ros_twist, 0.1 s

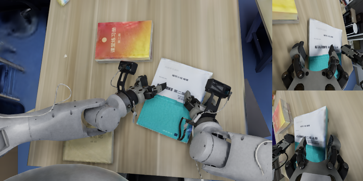R 337 -201 38, 72 15 -67, -29 -82 -49, 75. L 389 -57 42, 56 -57 -60, -29 -81 50, 77. Camera 174 -192 851, 22 24 -94, 3 -97 -24

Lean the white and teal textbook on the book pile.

right_twist: {linear: {x: 0.012, y: 0.029, z: 0.014}, angular: {x: 0.00, y: 0.00, z: 0.00}}
right_gripper: {position: 0.075}
left_twist: {linear: {x: -0.008, y: -0.029, z: 0.010}, angular: {x: 0.02, y: -0.01, z: 0.01}}
left_gripper: {position: 0.077}
